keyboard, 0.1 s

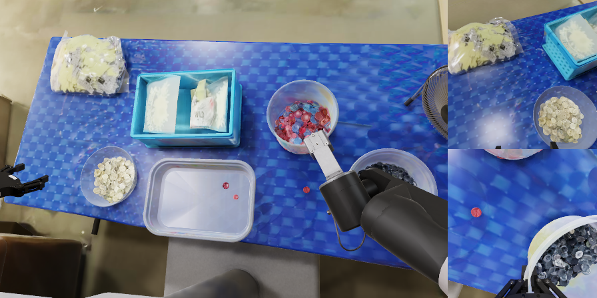R 107 800 78, 16 98 6, 91 -17 37, 3. L -619 693 151, 24 82 52, 90 1 -43, 70. Camera 869, -21 94 25, 98 22 0

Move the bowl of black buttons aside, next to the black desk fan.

R> d1 x3
